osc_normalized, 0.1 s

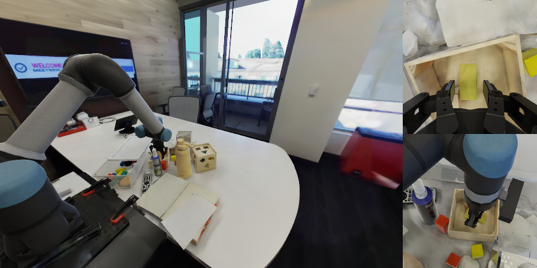R 602 163 46, -7 3 -100, 36 -93 -5, 42. Camera 12 -535 646, 78 45 -43, 49 -87 0

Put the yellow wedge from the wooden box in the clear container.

[0.000, 0.001, -0.007, 0.000, 0.000, 0.000, 0.02]
